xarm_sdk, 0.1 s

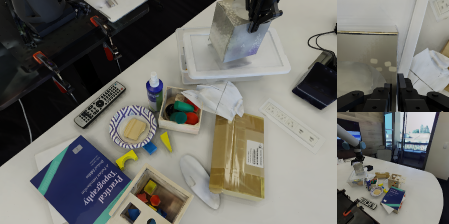R 577 299 276, 4 -3 -100, 87 -50 5, 5. Camera 716 -191 670, -30 34 -89, 74 67 1
arm.set_servo_cartesian([576.8, 299.1, 275.9, 177.1, 0.0, 60.0])
arm.set_gripper_position(55)

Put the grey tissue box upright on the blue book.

arm.set_servo_cartesian([577.5, 300.0, 276.3, 177.0, -0.2, 60.0])
arm.set_gripper_position(0)
